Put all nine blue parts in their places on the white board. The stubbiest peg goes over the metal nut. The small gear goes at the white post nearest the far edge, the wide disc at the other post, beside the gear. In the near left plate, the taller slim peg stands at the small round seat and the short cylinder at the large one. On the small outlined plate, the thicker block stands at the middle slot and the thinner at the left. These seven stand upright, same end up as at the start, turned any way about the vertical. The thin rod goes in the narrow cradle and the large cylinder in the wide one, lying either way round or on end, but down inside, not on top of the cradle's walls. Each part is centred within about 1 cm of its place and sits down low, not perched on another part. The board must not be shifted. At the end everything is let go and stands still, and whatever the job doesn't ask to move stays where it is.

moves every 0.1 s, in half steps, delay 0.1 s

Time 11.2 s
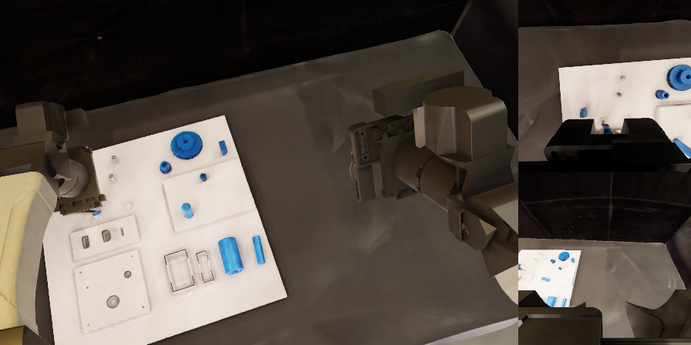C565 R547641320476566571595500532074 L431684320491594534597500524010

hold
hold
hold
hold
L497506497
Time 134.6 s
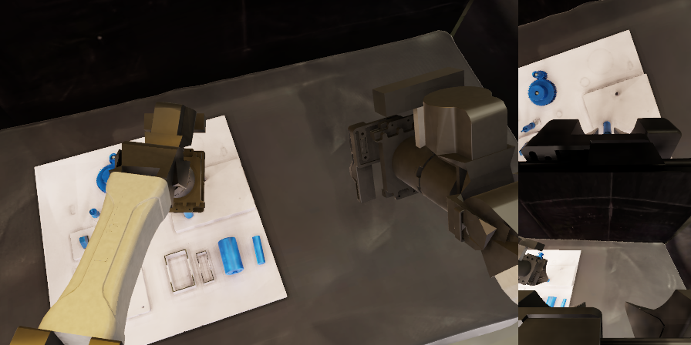C565 R547641320476566571595500532074 L472685320500594534600501500030

hold
L501498496
L501494496
L500494496
L500494494
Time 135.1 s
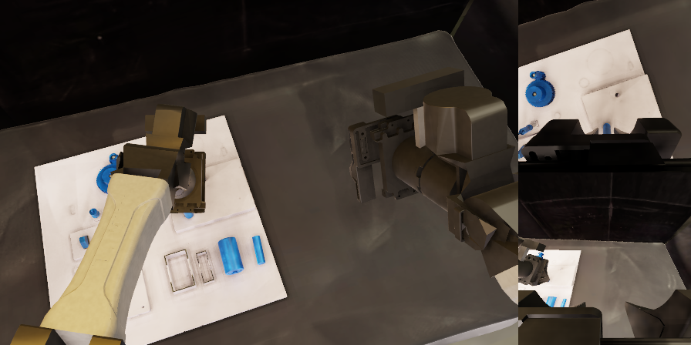C565 R547641320476566571595500532074 L472686320500594534600500500030

L500494494
L500494494
L499490497
L500488500
L499486502
L499488502
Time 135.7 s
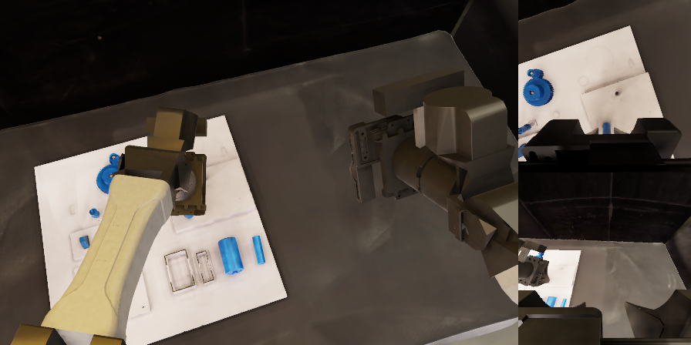C565 R547641320476566571595500532074 L472687319500594534600501500030

L500494500
hold
hold
hold
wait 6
L498502499499500502470
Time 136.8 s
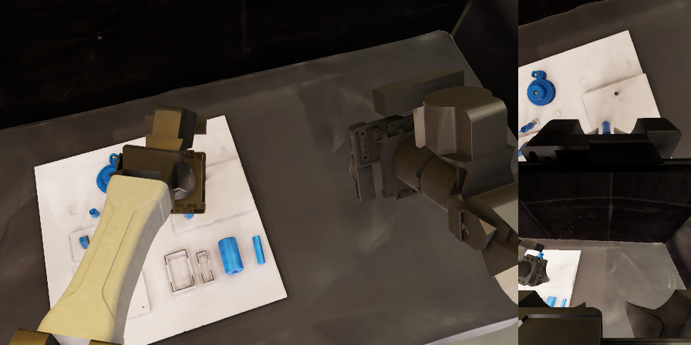C565 R547641320476566571595500532074 L472685320500594535600500500030

L500502500499500502470
L500502500499500502482
L500502500498500499488
L498502499498500499488
L498502499498500499488
L498484499
L498464499
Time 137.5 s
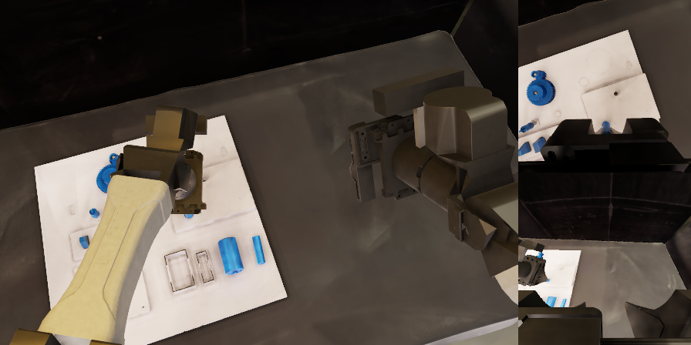C565 R547641320476566571595500532074 L472685320500594535600501499013

L484442481500496500490
L467432462500492500490
L448444438499488502490
L437450428500486500490
L431464428502486501490
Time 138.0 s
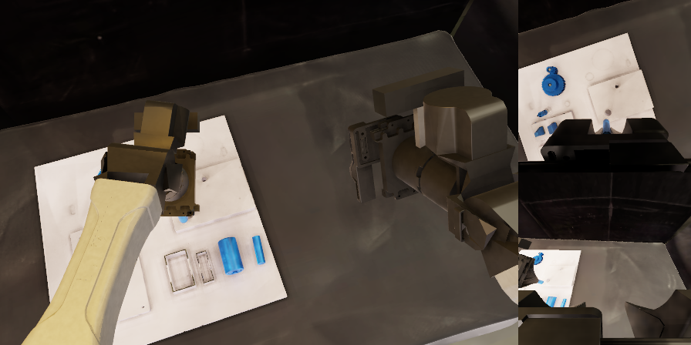C565 R547641320476566571595500532074 L470676314499594534600501501013

L432478436504488501490
L437490440506488500490
L439492446506490500490
L438494447508492501490
L437496451510492502490
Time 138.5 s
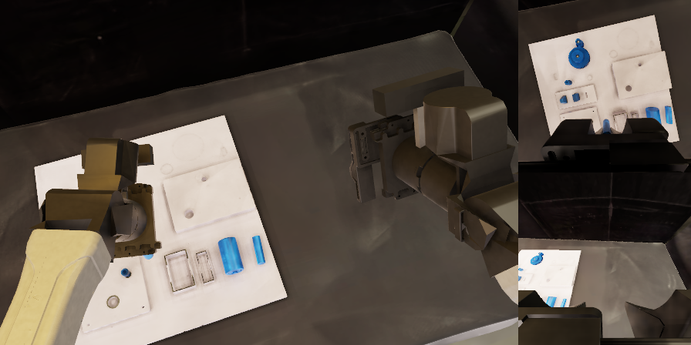C565 R547641320476566571595500532074 L457673297495595532599501512013

L441500453510494502490
L459500472508498501490
L468506482508500501490
L473512488510500502490
L473516481508500501490
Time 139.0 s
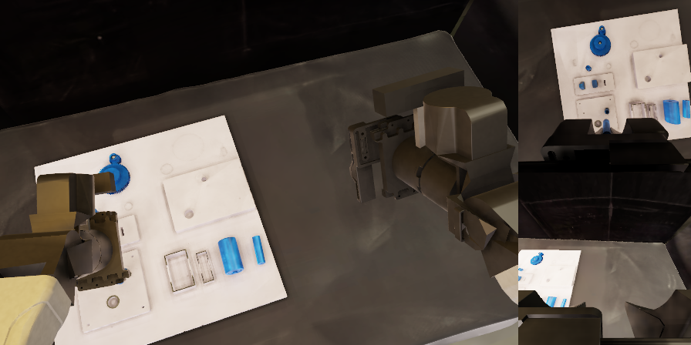C565 R547641320476566571595500532074 L448674288493594533598501518013

L474512484506498500490
L474504495508498501490
L484506503508500501490
L490510505506502500490
L492514504506502500490
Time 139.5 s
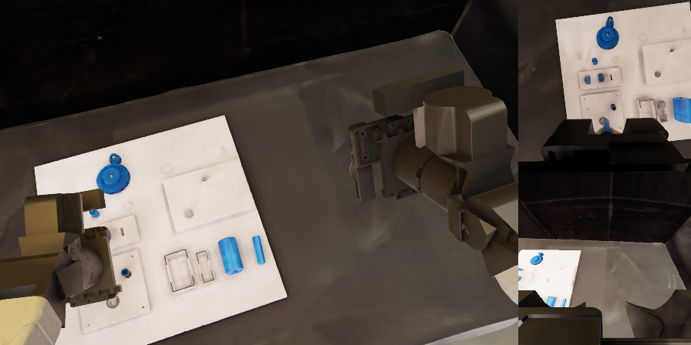C565 R547641320476566571595500532074 L444677284492594534598501520013

L492516504
L492516504
L492512505
L491506507506502500490
L491502507
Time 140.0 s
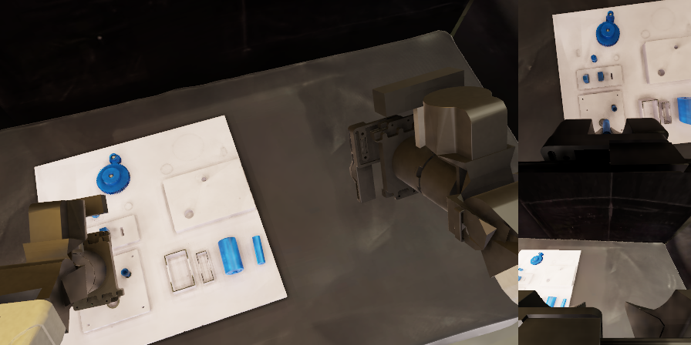C565 R547641320476566571595500532074 L444680283492594534598501520013

L492500505
L494500504
L495500502
L495500502
L495498502
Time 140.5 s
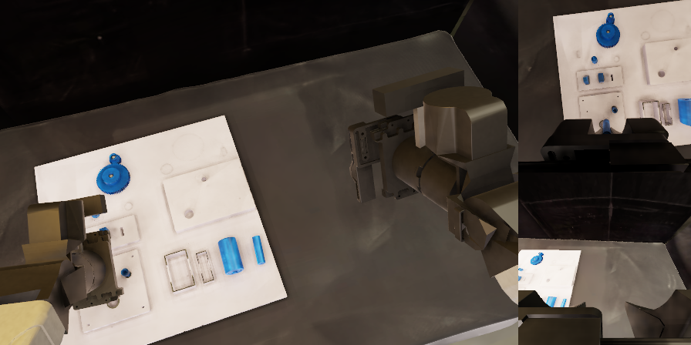C565 R547641320476566571595500532074 L444681284492593535598501520013

L495498502
L497496501
hold
hold
hold
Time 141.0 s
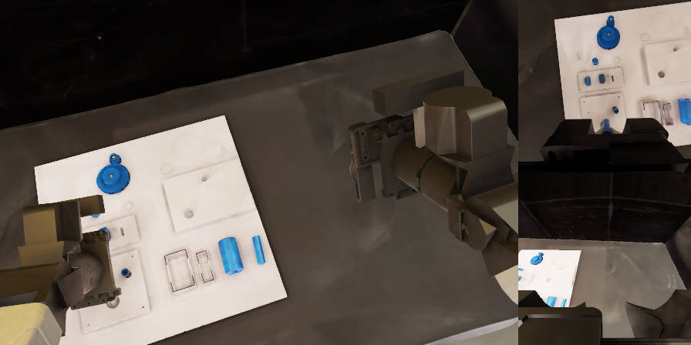C565 R547641320476566571595500532074 L443680284492593537598501520013

hold
L500504494
L500508489
L499508485
L499506487
L497504490
L496504492
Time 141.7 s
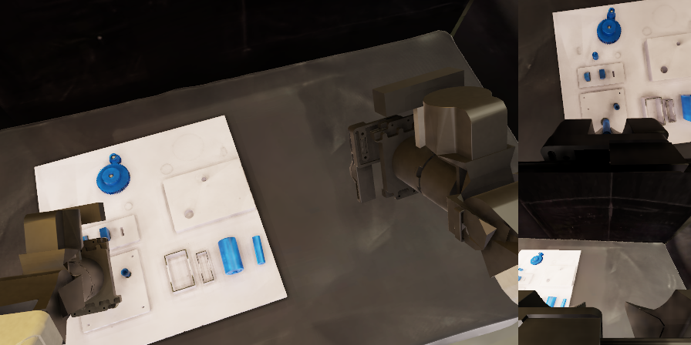C565 R547641320476566571595500532074 L443682282492593536598501520013

L497502497
hold
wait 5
L497500503501502503490
L497500501
hold
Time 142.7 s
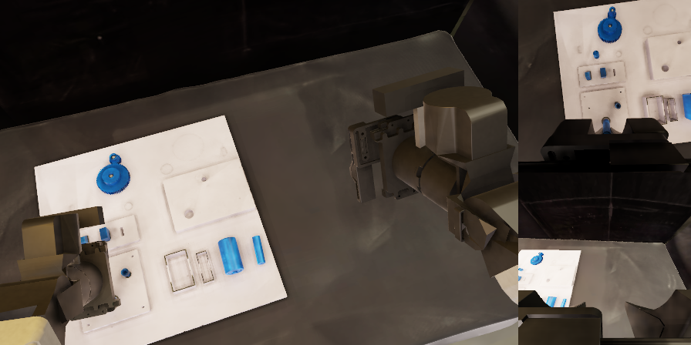C565 R547641320476566571595500532074 L443682281492593537598501519013

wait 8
L502506501498500499490
L501512498496500499490
L501514498494500498490
L501520496492500499490
L501526496490500498490
L501528496490500498490
L500530496488500498490
L502528494490500498490
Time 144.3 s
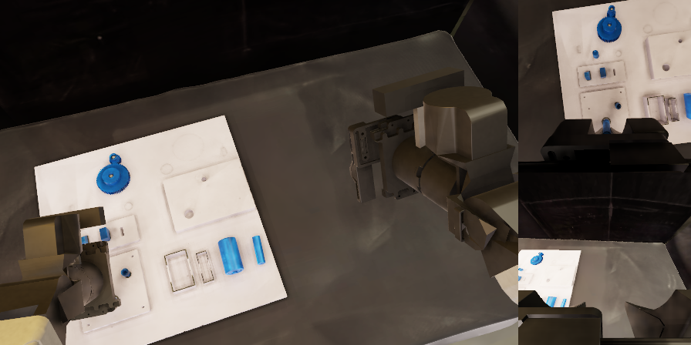C565 R547641320476566571595500532074 L443683281492593536598501519013

L501524496492500499490
L501520496492500499490
L501520496492500499490
L501520496492500499490
L501520496492500499490
L500518496492500499490
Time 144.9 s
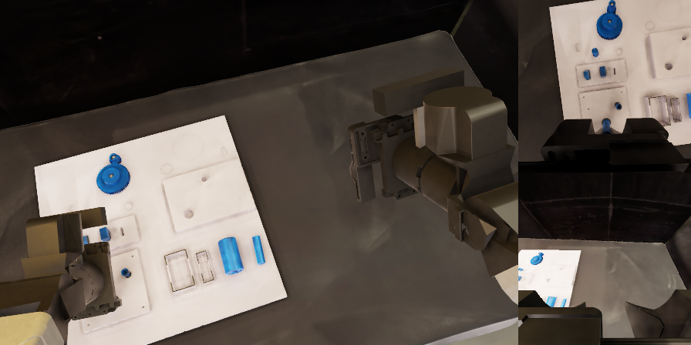C565 R547641320476566571595500532074 L443685281493594534598501518013

L500500500500500500490
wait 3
L500500500500500500514
L500500500500500500514
L500500500500500500514
hold
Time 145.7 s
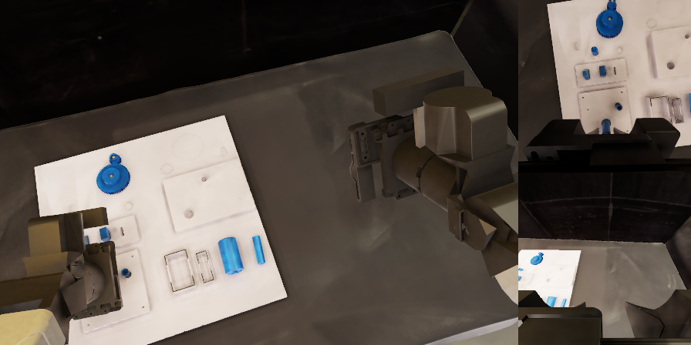C565 R547641320476566571595500532074 L443685281493594534598501518028

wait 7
L500482500
L500466500
L521444508494498498500
L541424522492498497500
L565430531491496497512
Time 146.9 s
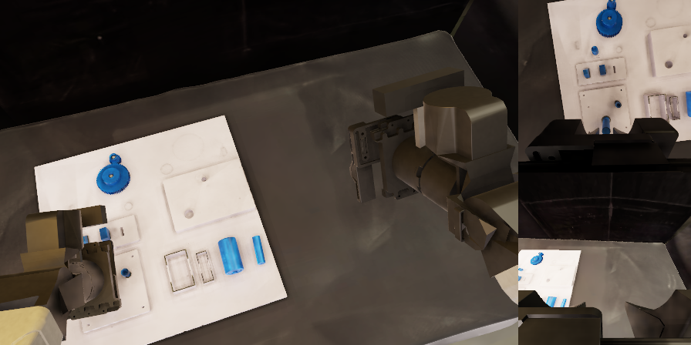C565 R547641320476566571595500532074 L444681281493594532598501518026

L583454524484494496512
L578480508478490496507
L576492502475488497506
L574490506478486496508
L572486512482488498506
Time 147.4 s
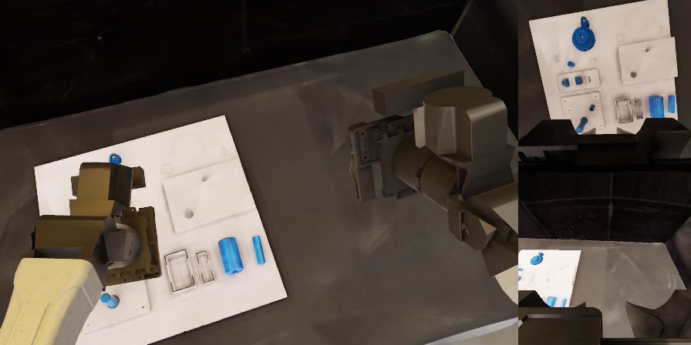C565 R547641320476566571595500532074 L459673289496596526599500517044

L577488518484488498500
L579492518484488498500
L573496516484488498500
L575504515482488498500
L574506513482488498500
